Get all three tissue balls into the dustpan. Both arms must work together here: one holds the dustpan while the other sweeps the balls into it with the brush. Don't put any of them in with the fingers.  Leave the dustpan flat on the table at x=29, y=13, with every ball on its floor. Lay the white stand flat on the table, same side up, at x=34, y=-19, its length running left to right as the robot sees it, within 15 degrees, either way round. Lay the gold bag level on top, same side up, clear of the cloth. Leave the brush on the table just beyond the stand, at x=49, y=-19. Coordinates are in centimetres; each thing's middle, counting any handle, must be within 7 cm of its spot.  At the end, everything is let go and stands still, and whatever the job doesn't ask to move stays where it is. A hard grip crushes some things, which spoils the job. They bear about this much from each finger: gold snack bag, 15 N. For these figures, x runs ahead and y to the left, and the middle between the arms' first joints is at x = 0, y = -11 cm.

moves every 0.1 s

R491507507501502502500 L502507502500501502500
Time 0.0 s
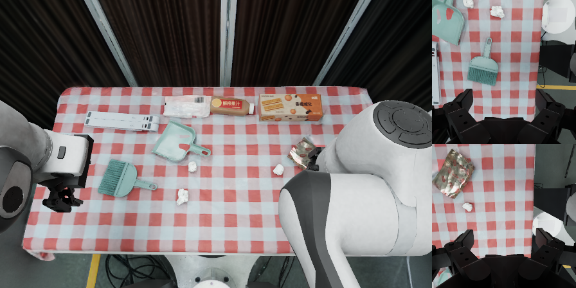C567 R552653282500600499499499400085e548567164 L423650288501600501499501400085e423567168

R482514514501504505500 L505514504500502503500
R472523521501505507500 L507521506500503505500
R465531525501507508500 L508529508500503506500
R463535526500507508500 L508533508500503507500
R462537526499507509465 L507536509500503508463
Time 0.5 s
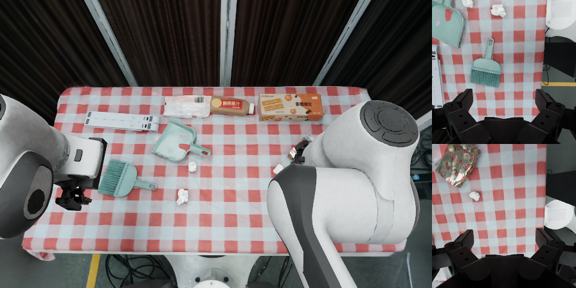C567 R543658289492600504494503400085e549565171 L426656290497600502495502400085e424566171

R462537526499507509465 L507537509500503508463
R463536527499508509465 L508538509499503509463
R463535527500508509480 L509538509499503509478
R462534528500508509494 L510538510500503509493
R462533528500508509500 L510538510500503509500
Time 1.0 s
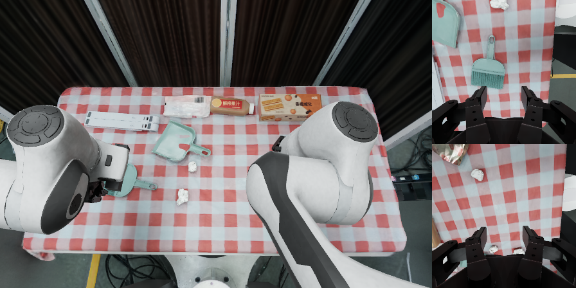C567 R531669299481598507485504401050e550560185 L430667293488599504490502401048e426563179

R462533528500508509500 L510539509500503508500
R462533529500508509500 L510539509500503508500
R463533530500508509500 L509538509500503508500
R463533531500507509500 L509538509500504508500
R463534532500506509500 L508538509500504508500
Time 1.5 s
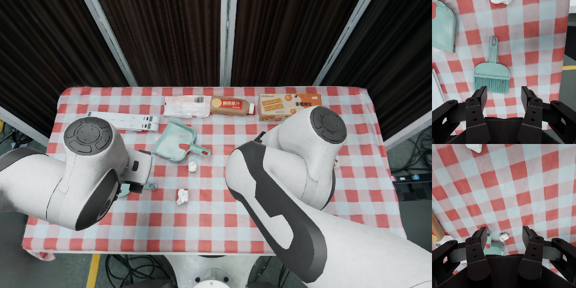C567 R518678308470595512474504403050e548559200 L434678296480598505485502401048e428560190

R464534532500505508500 L508538510500503508500
R464535532500505508500 L507539510500503508500
R464535533501506508500 L508539511500503508500
R464535533501506508500 L508538512500503507500
R464536533502506508500 L510537513500503507500
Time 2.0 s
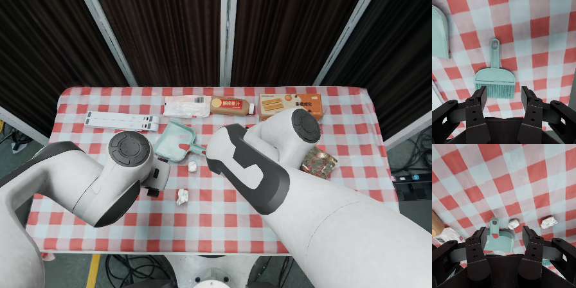C567 R505688317460590516466502406050e543561217 L437690299470595508480502402048e430559203

R465536532502505507500 L510537514500503507500
R467535531502505507500 L511535514500503506500
R475528525501504505500 L509529512499502504500
R479526521501503503500 L506526511
R482524518501502502500 L502523510
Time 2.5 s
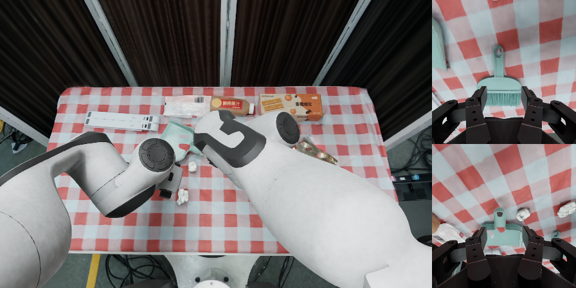C567 R496697325454587520460500408050e538566231 L440699301464593509476500403048e430560217

R484522515 L499520509
R485520513501501501500 L498519507500500501500
R487519512 L499517506
R489517510501501501500 L500515505
R490516509 L500514505
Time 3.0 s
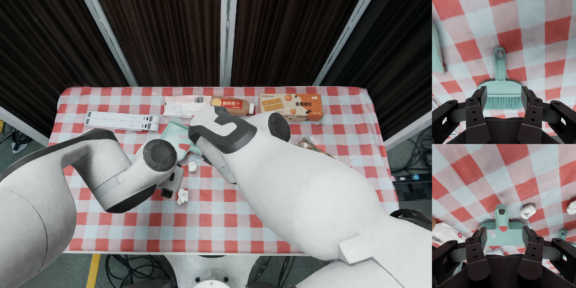C567 R492701328453586520459499409050e536568236 L440703302462592509476499403048e430561222

R491515509 L500514505
R491515509502501500500 L499514505
R492515508 L499513505501500500500
R493513506 L499512505
R495511505 L500510505
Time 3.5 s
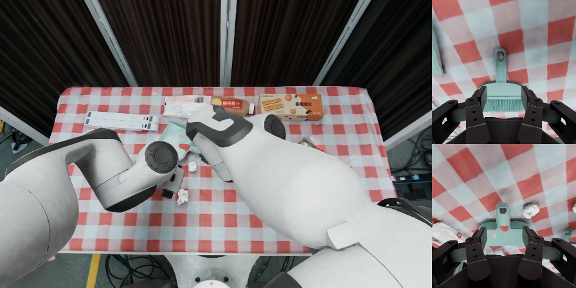C567 R489703330452585522458499409050e534570239 L439705303462592509475500403048e429562225

R497509505 L500508504
R497508504 L499507504
R498508504 L499507504
R498508503 L499507504
R498508503 L499507503
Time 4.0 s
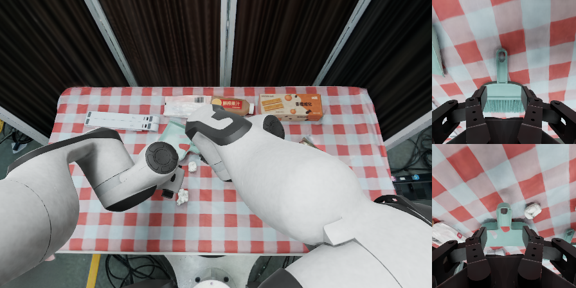C567 R489704331452585522458500409050e534571240 L439706303462592510475500403048e429562226

R498506502 L500506502
R498503502 L500503502
L500501501
hold
R500497499 L500498500
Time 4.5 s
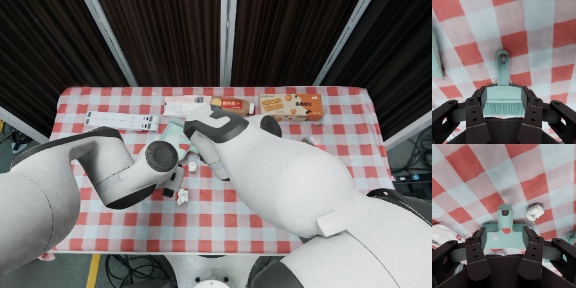C567 R488706331453585522458501409050e533572242 L439708304463592509476500403048e429563229

R501498499 L500498499
R501498498 L500498499
R501498498 L500498499
R501498498 L500498499
R501498498 L500498499
R501498498 L500498499
R501498498 L500498499
R497505500 L497505501
R493511502 L495512502
R489518504 L493520503
R487524506 L492526501
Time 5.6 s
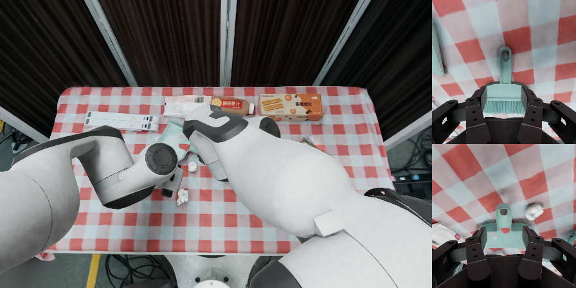C567 R487707331452585523458501409050e533572243 L438709305461591512475502403048e428563230

R487526509 L493529500
R490523510 L496524501497499499500
R491521511 L497521503498499499500
R492518510 L498517505
R492516510 L498515505
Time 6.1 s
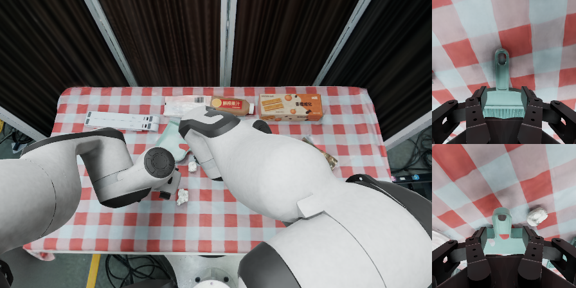C567 R484713332452585522458500409050e531576247 L436715304461592511475501403048e427566236

R492515509 L498515504
R492515509 L498515504
R492515508 L498516504
R492514508 L498515504
R494512507 L499512503
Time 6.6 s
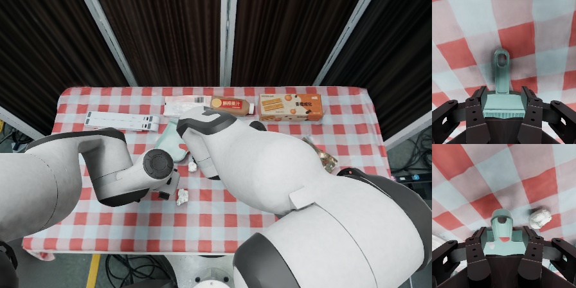C567 R483716333452585522458500409050e530578250 L434718305461592511475501403048e426567239

R495509507 L500509503
R497507506 L501507503
R497506506 L501506503
R497506506 L501506503
R497506506 L501506503
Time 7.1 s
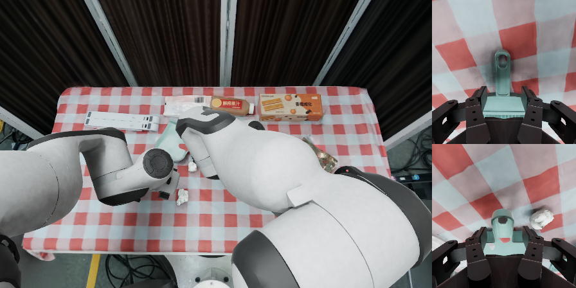C567 R482716333452585522458501409050e529579250 L434719305462592510476501403048e426568241

R498506505 L501505502
R498505504 L501503501
R499504502
hold
L500498500
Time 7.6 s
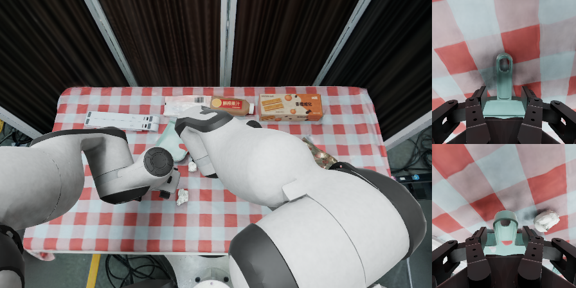C567 R481718335453585522458501409050e529581252 L435721306462592509476500403048e426569242

R501498500 L499498500
R501497499 L499498500
R501497499 L499498500
R501497499 L499498499
R501497499 L499498500
R501498499 L499498500
R501498499 L499498499
R501498499 L499498499
R501498499500500501460 L499498499500500500460
R501498499500500501460 L500498499500500500460
R500498498499500501460 L500498499500500500460
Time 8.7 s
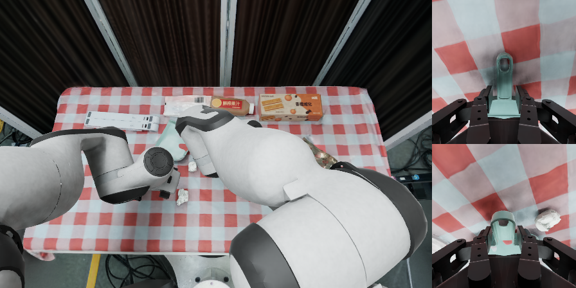C567 R482718335452585523458501409035e529580252 L435721306462592509476500403027e426569242

R500499498499500501464 L500498499500500500467
R500499497499500500466 L500498499500500500480
R499499497499500500466 L500498499500500500480
R499499497499500500466 L500499499500500500480
R500499497
R500500497 L500500498
R500500498 L500500498
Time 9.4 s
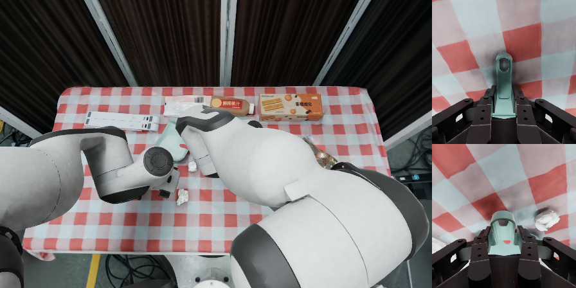C567 R482718335452585523458501409034e529580252 L435720306462592510476500403020e426568242

L500500498
R500496498 L501488498
R501492497 L501476498
R503486495 L508464501498499493490
R504481494 L515456502498499487490
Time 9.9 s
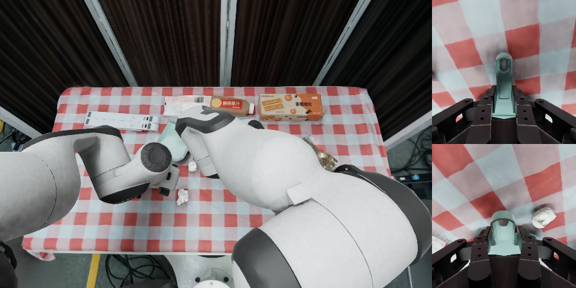C567 R482716334452585522457500410034e530579250 L436716307466594508477500403020e426566237

R506476494500499500490 L519454505498499481490
R508472494500498500490 L520455505498498478490
R511469497500496499490 L520460505498498476490
R513467500500494498490 L521465505498499475490
R519470500500493498490 L521469506498499475490
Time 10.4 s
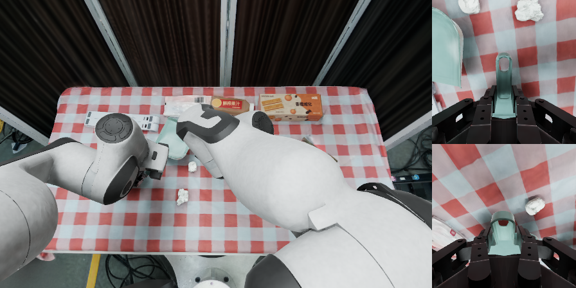C567 R484705333452585520462500408034e533573243 L444699310495600505482504402020e428561222

R524473499500492498490 L521472506497499475490
R531483495499492497490 L520475506496499475490
R535491492499492497490 L520476508495499474490
R537496491499492497490 L522476511496499473490
R538498491500492497490 L523477513496500472490
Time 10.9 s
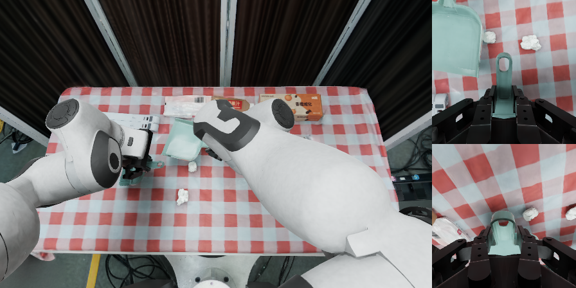C567 R495699330453587514470499405034e537568237 L448690312525597503487506401020e428560216

R537498492501491498490 L523479513496500472490
R537497493501490498490 L523480514496500471490
R537496493501489498490 L522482515496500471490
R537495493501489497490 L520485517496499470490
R537495493502489498490 L518490520496499470490
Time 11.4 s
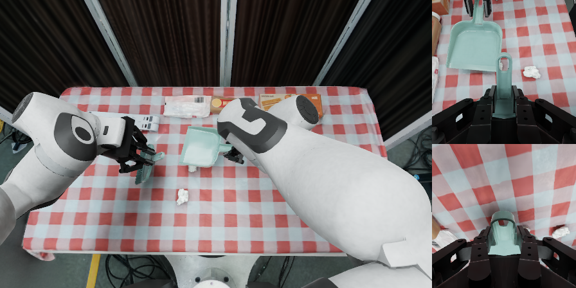C567 R508699327454588508480499402034e542567235 L453682314555584500492506400020e425560218

R536495493502489498490 L516493522497499470490
R536498494502489498490 L515497523497499470490
R536502495501488497490 L514498523497499469490
R529512499501488497490 L513500523497499469490
R522521503501488497490 L512502524498499469490
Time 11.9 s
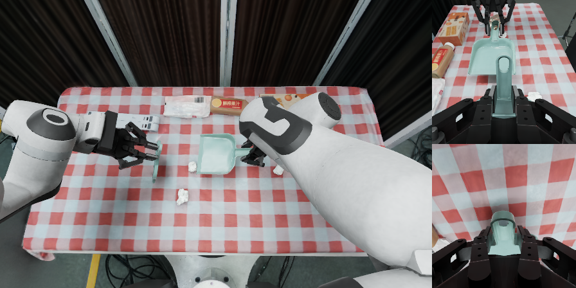C567 R521699323456590503491499400034e545566233 L455679317579561499497503400020e420563228

R513527507501490498490 L511504525498499469490
R508532510501491498490 L511506525498498469490
R505534512501493498490 L509510524499498469490
R505533515502495499490 L506512524499498470490
R504526517502497499490 L505510521500499477490
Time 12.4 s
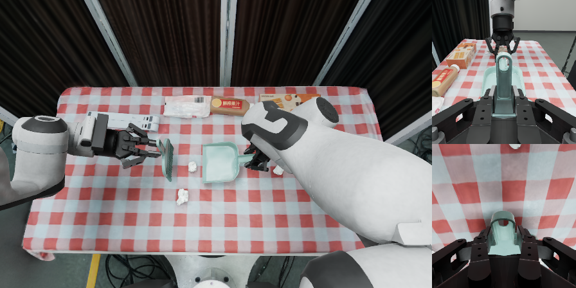C567 R523707321457590498499497400034e545568238 L457681320594533499499499400020e413569243

R503521518503498499490 L504512520501499484490
R501516518504499500490 L506511518502499490490
R501513518504499500490 L507509516502499493490
R500512517504499500490 L508507514502499494490
R500513517504499500490 L508507513502499494490
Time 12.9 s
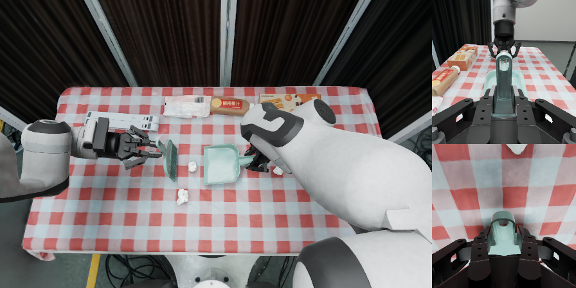C567 R524710321458591497500497400034e544570241 L457686322596527499500497400020e410574250

R500513517504499501490 L508508513503499494490
R500514517504499501490 L509510514503499494490
R500514517504499501490 L509510514503499494490
R501512517504500500490 L508508514502499495490
R500511517503500500490 L508505514502499495490
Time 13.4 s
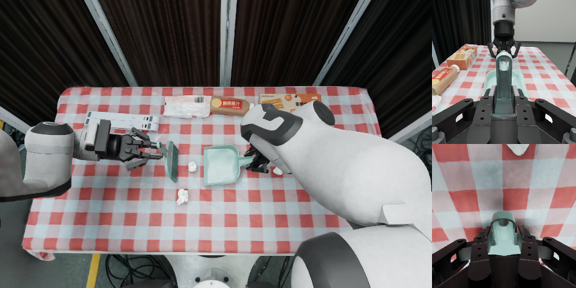C567 R524712321458591497500497400034e544571242 L457689321596526499500498400020e410576252

R500509517503500500490 L508503514502499495490
R500508517503500500490 L508502514502499495490
R500508517503500500490 L508502514502499495490
R500508514503499500490 L507502511502500496490
R500507510 L506502508501500497490
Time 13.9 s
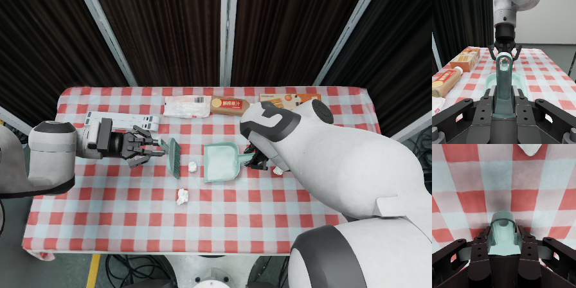C567 R524713324458591499500499400034e544572244 L458689324597524501501499400020e409577254

R500505505 L504501504
R500502502
L499497499
R500498498 L499497498
R500498498 L498497498
R500498498 L498497498
R500498497 L498497498
R500498497 L498497498
R500498497 L498497498
R500498497 L498497498
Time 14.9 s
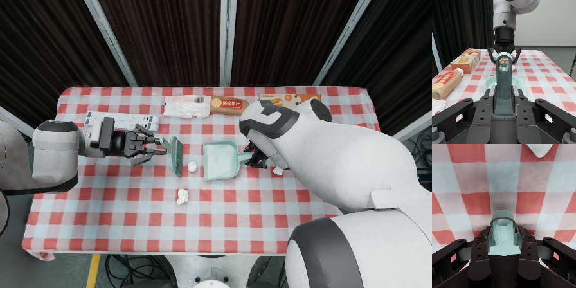C567 R524714326458591500501500400034e544573246 L459690326598522500501500400020e409579255

R500498497 L499498498
R500498497 L499499497
R500498497 L500500497
R500498497 L500501496
R500498498 L500501497
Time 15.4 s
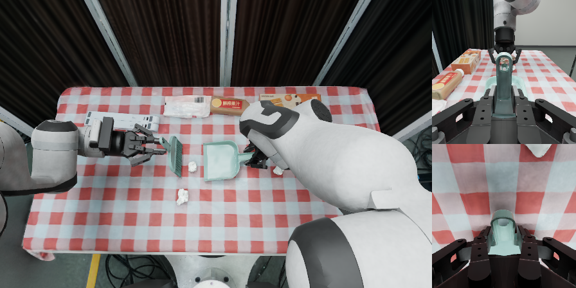C567 R524714326458591499501500400034e544573246 L459689325598522501501500400020e409578255

R500498499
hold
hold
hold
hold
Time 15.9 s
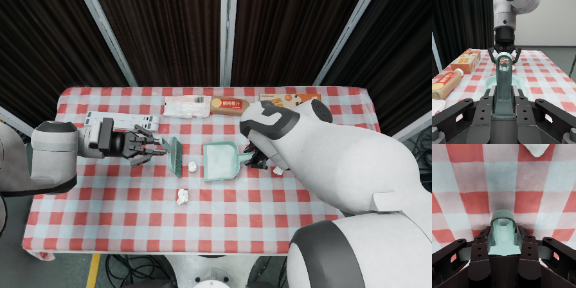C567 R524714325458591500501500400034e544573245 L459689325598522501501500400020e409578255

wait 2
R500503500 L510501501
R500506500 L519500501
R500507500 L529501501
R500507500 L536501501
R500507501 L536502501
R500507502 L533501501
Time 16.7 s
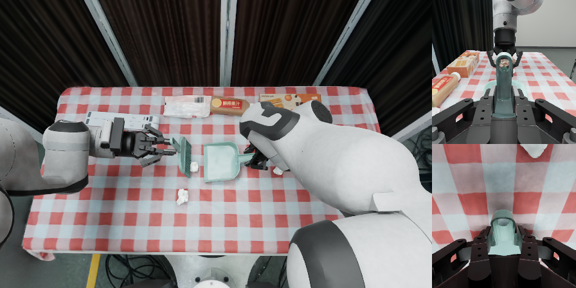C567 R524714325458591499501500400034e544573245 L468689325598522500500499400020e412578255

R499507502 L529501501
R499507503 L526500502
R499507503 L526500502
R500507502 L526500502
R500507502 L527500502
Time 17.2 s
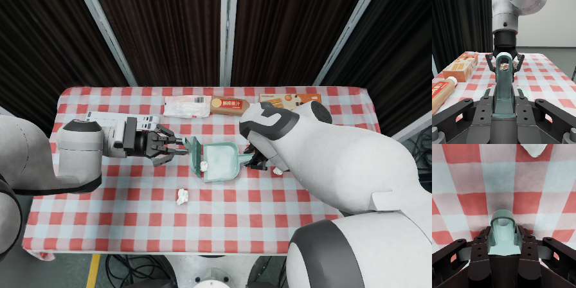C567 R524715325458591500500500400034e544573246 L476689325598522500500499400020e415577255

R500506503 L528500501
R500505503 L529499501
R500503503 L528499501
R499502503 L528499501
R500500502 L527498501
